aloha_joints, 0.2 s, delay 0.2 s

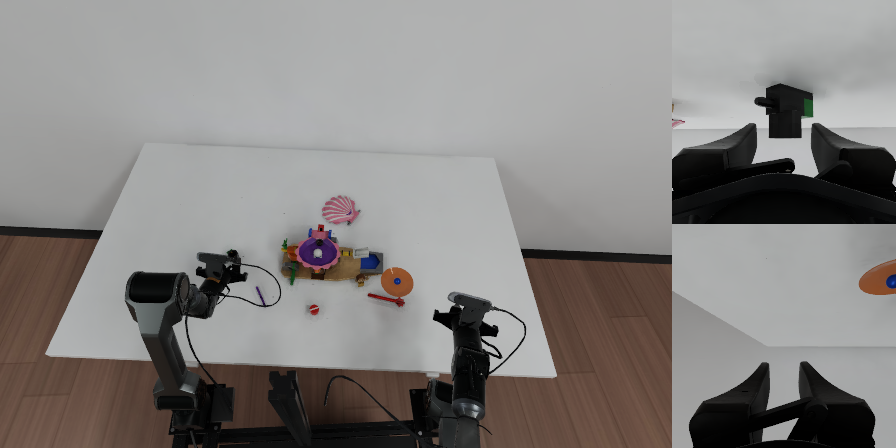R joints -16 34 -15 -2 22 2, 206 -362 176, 77 -26 -57, 29 96 -5, 23. L joints -3 111 -26 8 -50 -2, 394 279 52, 86 -10 -50, 12 99 0, 45. Camera -156 -22 1053, 57 -2 -82, 1 -100 3
[-0.055, 1.938, -0.455, 0.134, -0.881, -0.029, 0.45, -0.273, 0.591, -0.257, -0.027, 0.379, 0.035, 0.23]

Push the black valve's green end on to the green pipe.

[-0.057, 1.977, -0.490, 0.132, -0.885, -0.025, 0.46, -0.275, 0.596, -0.257, -0.024, 0.379, 0.031, 0.23]
